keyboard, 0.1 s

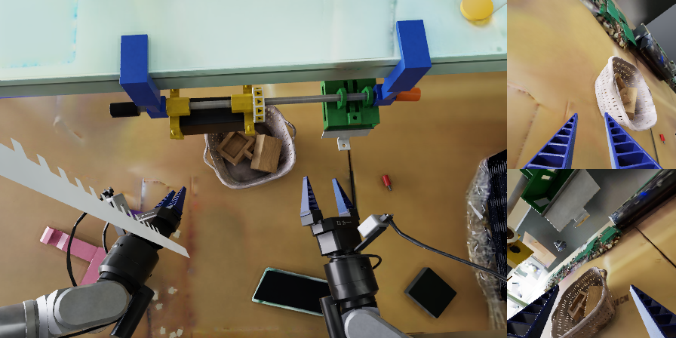R 141 768 162, -18 4 98, 72 68 11, 97. L -171 823 151, 30 46 84, 74 -66 10, 37. Camera 924, 0 97 24, 100 0 0

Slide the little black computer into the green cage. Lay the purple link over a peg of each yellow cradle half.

R> d11 f6 s4 q1 l3 L> a5 f3 s2 k1 e1 j2 x1
